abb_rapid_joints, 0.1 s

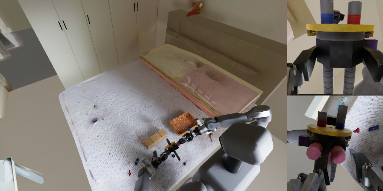R joints 20 8 -78 129 104 -16 -17, 324 -24 366, 19 90 -38, 62 -42 -67, 32. L joints 18 -38 61 -84 -108 9 81, 323 46 354, -3 -89 46, -41 43 81, 64. Camera 41 520 1495, 56 -40 -73, -58 -81 0
T_ROB_R: MoveAbsJ [19.6,8.2,-78.3,128.6,103.9,-15.9,-17.0], vmax, fine, tool0;
T_ROB_R: g_MoveTo 32.4;
T_ROB_L: MoveAbsJ [18.5,-37.8,61.2,-84.1,-108.5,8.8,80.6], vmax, fine, tool0;
T_ROB_L: g_MoveTo 64.0;

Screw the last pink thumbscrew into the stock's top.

T_ROB_R: MoveAbsJ [19.4,8.2,-78.5,128.3,80.0,-7.0,-22.9], vmax, fine, tool0;
T_ROB_R: g_MoveTo 33.4;
T_ROB_L: g_MoveTo 44.5;
